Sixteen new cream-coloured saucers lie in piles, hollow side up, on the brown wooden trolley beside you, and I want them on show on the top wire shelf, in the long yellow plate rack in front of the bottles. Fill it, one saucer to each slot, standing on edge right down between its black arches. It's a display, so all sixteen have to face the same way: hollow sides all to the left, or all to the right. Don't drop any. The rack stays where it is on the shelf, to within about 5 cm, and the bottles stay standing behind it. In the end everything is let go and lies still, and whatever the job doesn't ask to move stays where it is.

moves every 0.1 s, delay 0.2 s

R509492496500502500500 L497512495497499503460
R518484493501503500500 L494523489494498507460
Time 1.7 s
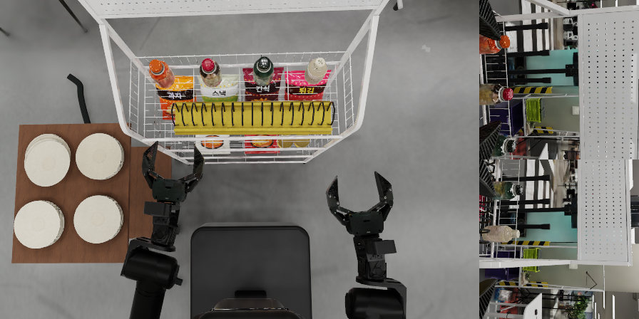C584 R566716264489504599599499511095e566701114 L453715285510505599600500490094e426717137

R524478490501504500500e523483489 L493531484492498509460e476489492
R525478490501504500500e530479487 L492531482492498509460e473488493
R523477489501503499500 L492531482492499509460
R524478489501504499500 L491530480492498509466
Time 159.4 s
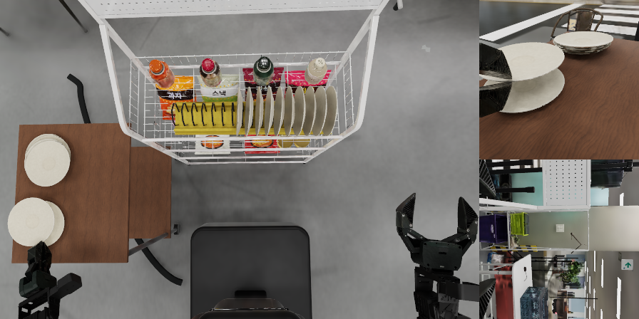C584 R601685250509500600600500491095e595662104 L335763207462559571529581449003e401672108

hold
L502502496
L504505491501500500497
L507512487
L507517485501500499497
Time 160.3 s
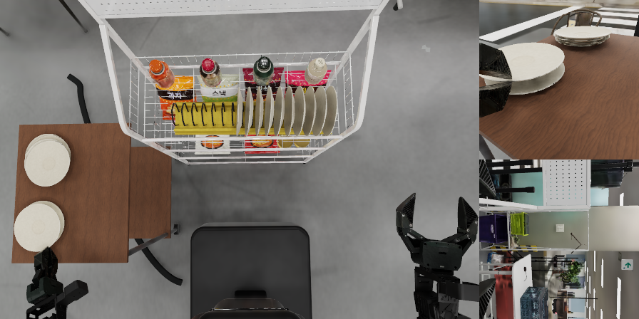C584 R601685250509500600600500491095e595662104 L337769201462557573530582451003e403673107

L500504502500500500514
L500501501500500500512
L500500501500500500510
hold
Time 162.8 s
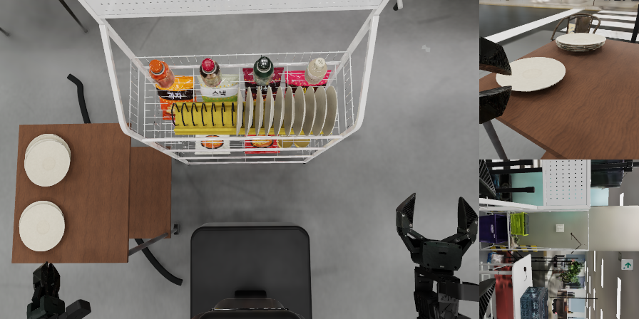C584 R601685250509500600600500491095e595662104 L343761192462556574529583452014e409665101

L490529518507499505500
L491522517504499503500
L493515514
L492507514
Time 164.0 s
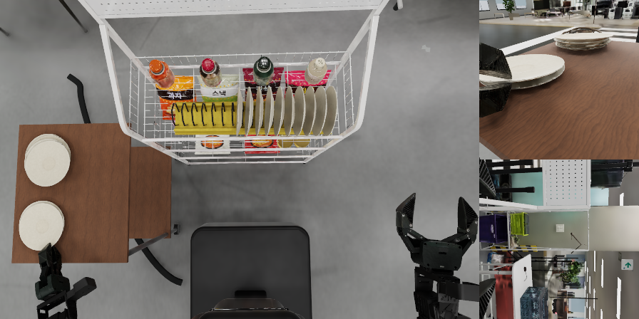C584 R601685250509500600600500491095e595662104 L336773204458547578524588459004e404681110

L499499502
L507490503
L515481503
L529471505503502494497
L538466507504504488497
L543463508504505485497
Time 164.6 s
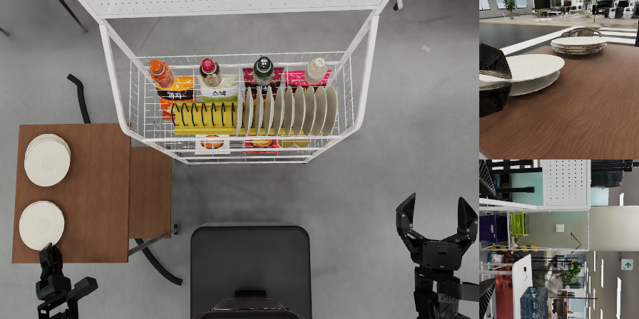C584 R601685250509500600600500491095e595662104 L340769205459548578526588460004e406678107

L544464507504505485497
L544465507505505484497
L544466507505504484497
L525479504503502491497e499479496
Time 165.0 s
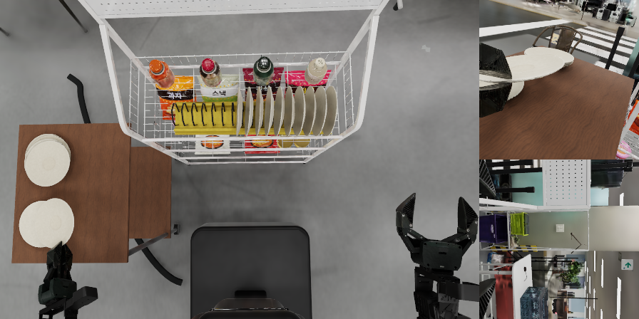C584 R601685250509500600600500491095e595662104 L358755208475550583543583463004e410667101

L509492502e495488500
hold
hold
hold
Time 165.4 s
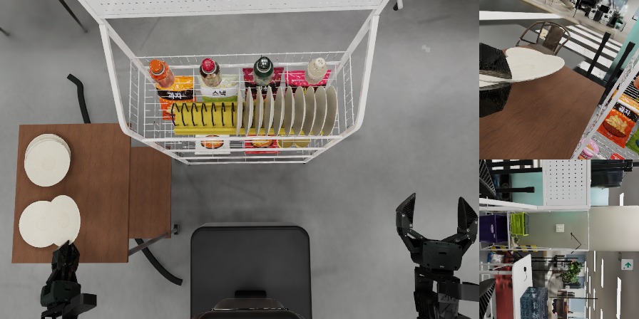C584 R601685250509500600600500491095e595662104 L366748210482549585550579465004e410661100

hold
L504502502501501499497e499501501
L515505509502501496497e498507502
L529510518505500491497e498516504
L546512529508501485497e497525507
L560513537510502482497e496531510
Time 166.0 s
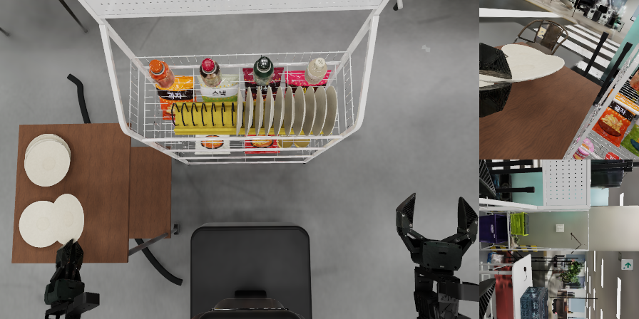C584 R601685250509500600600500491095e595662104 L370750212484548586554578467004e410663100

L572510542511503479497e496535514
L582506544511504476497e496538517
L589499546512505475497e496540520
L594492544511506475497e496540524
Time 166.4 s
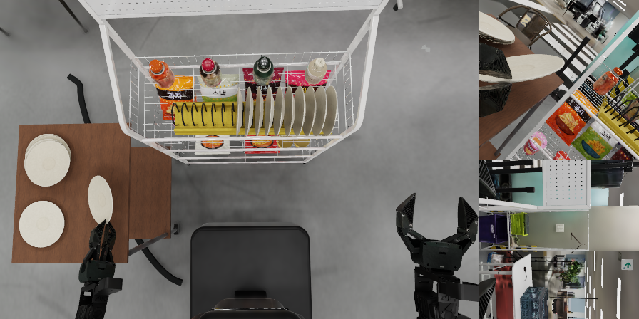C584 R601685250509500600600500491095e595662104 L395755227498538593572565475004e408675105

L595487539510507475497e497538526
L595481533509508475497e497535528
L591477526507509476497e496532530
L585476518505510479497e496528530
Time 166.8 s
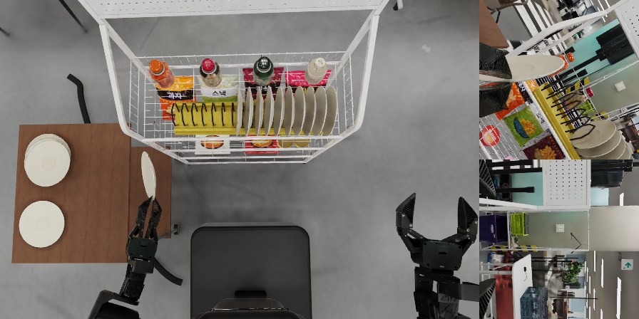C584 R601685250509500600600500491095e595662104 L432752244516521597589539477004e406690114

L578474512504510481497e497524529
L569475506503509483497e497520527
L558478502503509486497e497516524
L546482499502508490497e498512520
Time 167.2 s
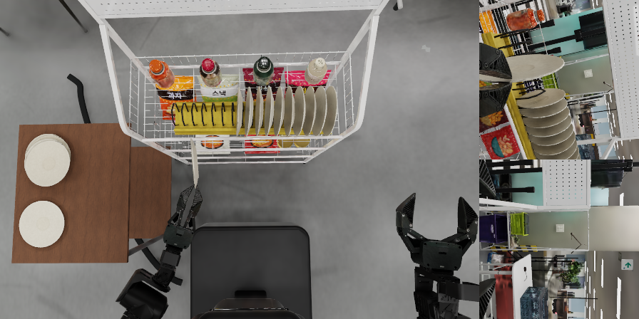C584 R601685250509500600600500491095e595662104 L464743251532508594593514467004e405700125

L532488498501505493497e498508514
L520492498500503496497e499505509
L509495499e500502504
L503497501
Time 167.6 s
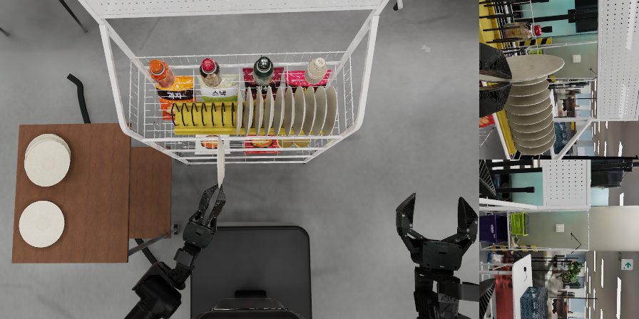C584 R601685250509500600600500491095e595662104 L480737251540502591591502460004e404705132

L501497501
L501497501
L501497500
L501498500
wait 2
L502499511501501499497
L502499521
L500502531
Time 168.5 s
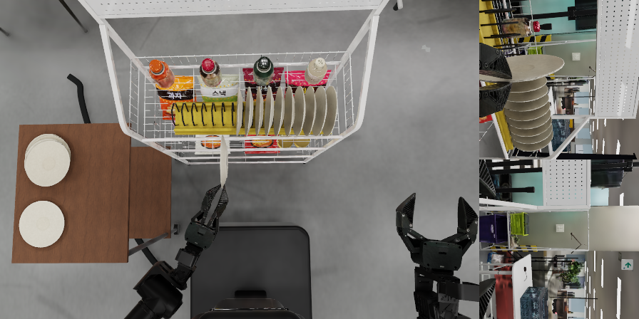C584 R601685250509500600600500491095e595662104 L482737252542501591591502458004e404706134

L500505535
L499505529
L499506528
L500510532
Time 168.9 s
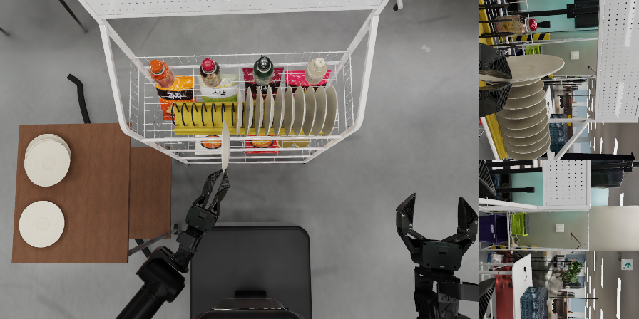C584 R601685250509500600600500491095e595662104 L482737263542500591591501458004e406711140

L500508527
L500511527
L501515530
L500512526
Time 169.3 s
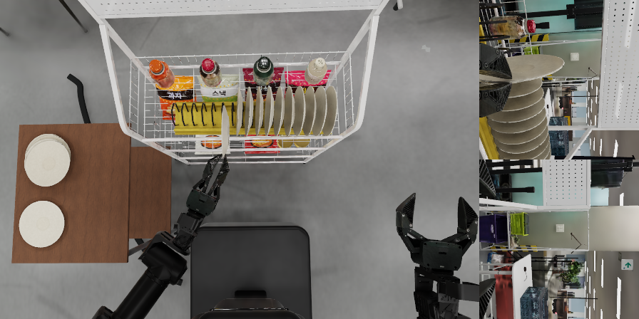C584 R601685250509500600600500491095e595662104 L482740274542500591591501458004e410715148

L500516523
L501521526
L500519522
L499516515
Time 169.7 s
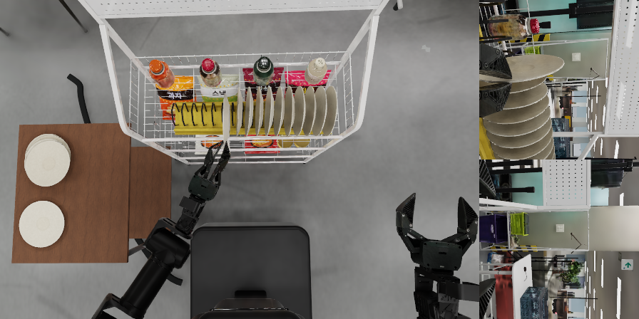C584 R601685250509500600600500491095e595662104 L483745285542500591591501458004e415719156

L500517510
L500515507
L500511505
L500506502500500500514
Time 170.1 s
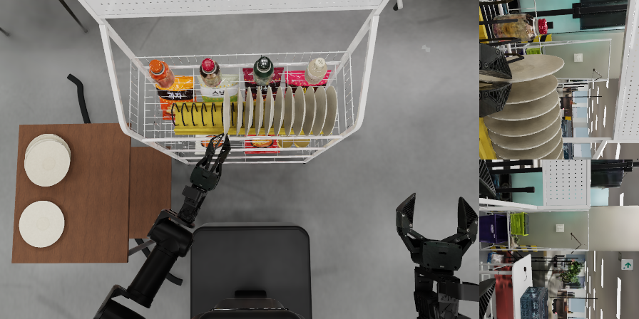C584 R601685250509500600600500491095e595662104 L482752291542500591591501458004e419722162

L500502500500500500512
L500502499500500500509
L500503498
L495499489e488496494
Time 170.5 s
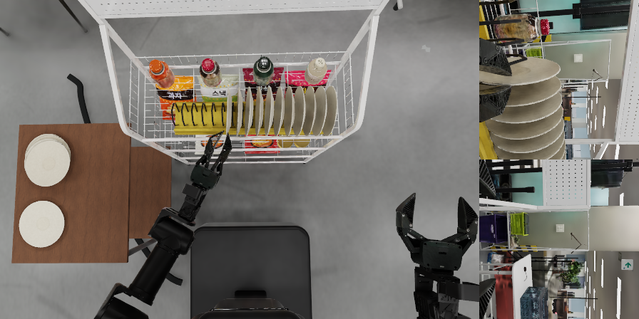C584 R601685250509500600600500491095e595662104 L482753292542499591591501458013e420722163

L491495481e481492486
L488485472
L487475467
L484468466
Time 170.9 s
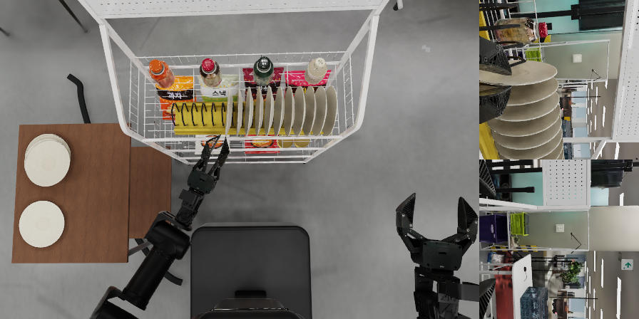C584 R601685250509500600600500491095e595662104 L480750287542499591591502458014e415720159

L485467467
L486467468
L486466469
L486466469
